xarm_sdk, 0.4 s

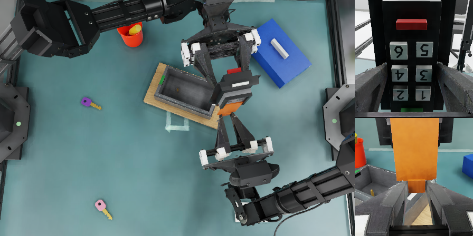R -5 -110 105, 98 21 0, 21 -98 -3, 17. L 41 -103 204, -97 -21 7, -21 98 2, 48. Camera -149 -7 769, 21 1 -98, 0 -100 -1
right.set_servo_cartesian([-5.0, -110.4, 104.6, -89.7, -88.4, -78.5])
right.set_gripper_position(219)
left.set_servo_cartesian([41.3, -102.9, 204.1, 14.5, -85.6, -2.2])
left.set_gripper_position(617)

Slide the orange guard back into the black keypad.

right.set_servo_cartesian([-3.6, -111.0, 125.1, -56.1, -88.4, -112.5])
right.set_gripper_position(0)
left.set_servo_cartesian([41.2, -102.9, 204.1, 14.6, -85.6, -2.2])
left.set_gripper_position(46)
